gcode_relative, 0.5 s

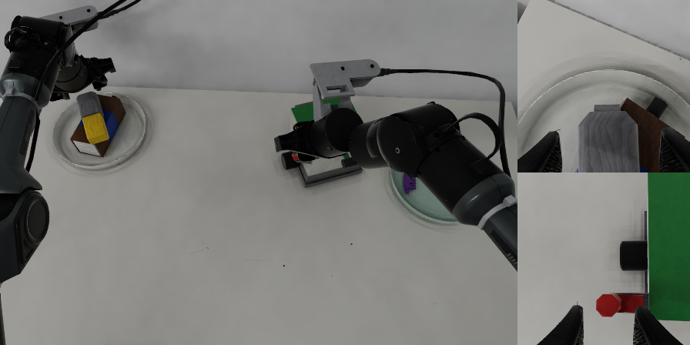R 451 -15 160, 38 32 -87, 35 -92 -19, 30. L 585 400 108, 40 21 -89, 45 -89 -1, 55. Camera 89 31 688, 50 4 -86, 7 -100 0

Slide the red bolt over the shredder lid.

T1 G91 G1 X9.8 Y0.9 Z-21.8 A0.0 B0.0 C0.0 S29.8
T2 G91 G1 X0.0 Y0.0 Z0.0 A0.0 B0.0 C0.0 S55.6
